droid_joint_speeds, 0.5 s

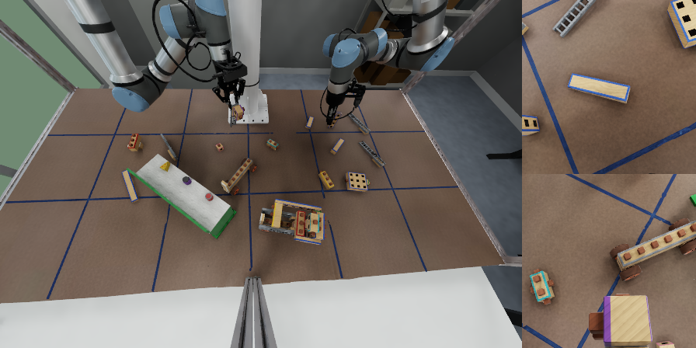R joints 17 -46 131 -124 91 48, 296 -60 306, 20 11 -97, 50 -87 1, 31. L joints -34 -95 -140 -63 -105 -124, 308 404 227, 2 27 -96, 89 -44 -10, 46. Camera 857 1 809, -41 7 -91, 6 100 5

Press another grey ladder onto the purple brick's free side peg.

[0.00, 0.00, 0.00, 0.00, 0.00, 0.00, 1.00, -0.14, 0.03, 0.08, 0.07, -0.16, 0.39, 0.47]
